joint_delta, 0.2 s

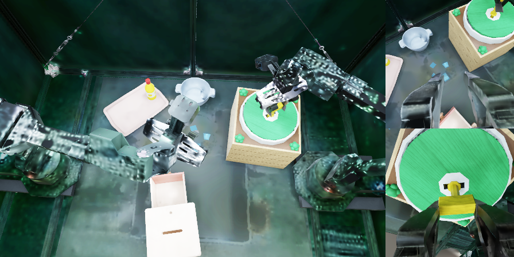R joints -38 -17 18 2 89 24, 153 -253 245, -1 1 -100, 50 -87 -1, 42. L joints -14 11 -16 47 81 -77, 32 -9 324, 66 -38 -65, -50 -87 0, 27. Camera -232 -27 927, 41 2 -91, 5 -100 1

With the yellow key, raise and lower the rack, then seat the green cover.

R500497474499522496458 L500500500500500500501
